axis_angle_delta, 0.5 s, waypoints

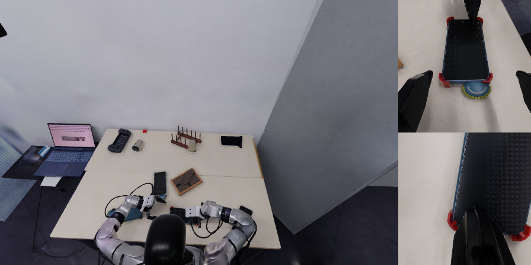R 225 -75 32, -3 41 -91, 100 7 0, 0. L 256 102 82, -11 -90 -43, -99 12 1, 82. Camera -101 -68 1036, 70 -3 -71, -2 -100 2

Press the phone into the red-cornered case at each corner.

right position: 3.7 -0.6 0.7; rotation: 0.57 0.81 -0.15 1.3
left position: 0.0 0.0 0.0; rotation: 0.38 0.41 -0.83 0.1; gripper: 8.3
